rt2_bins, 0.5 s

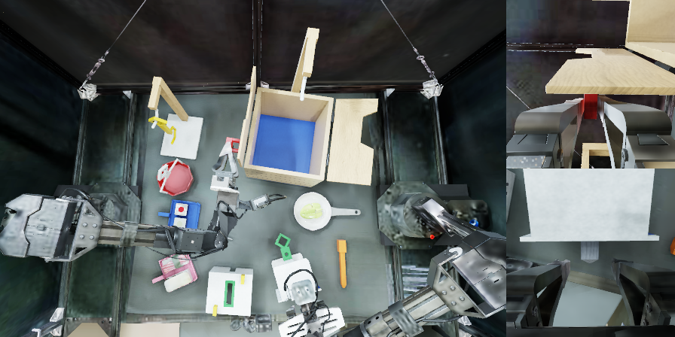R -244 -121 103, 16 3 -99, 26 -96 1, 42. L 158 69 258, 99 -16 0, 0 -2 -100, 12. Camera -1 1 881, 17 2 -98, 0 -100 -2

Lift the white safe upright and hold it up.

0 128 128 128 128 128 128 80 133 155 99 8 147 122 233
